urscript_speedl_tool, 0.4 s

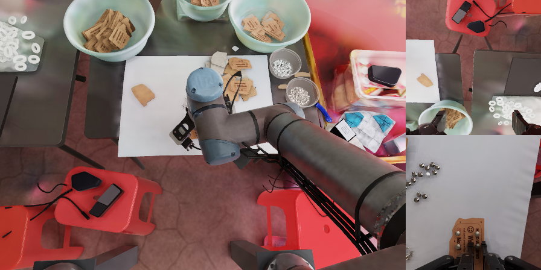R 22 742 258, -1 100 0, 19 0 -98, 11. L -423 350 182, -4 89 45, -100 -1 -6, 87. Camera 768, 4 95 32, 100 -4 0

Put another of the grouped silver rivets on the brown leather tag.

speedl(in_tool([0.000, 0.000, -0.044, 0.00, 0.00, 0.00]), a=5) # right
rq_move(195) # right
speedl(in_tool([0.000, 0.000, 0.000, 0.00, 0.00, 0.00]), a=5) # left
rq_move(1) # left
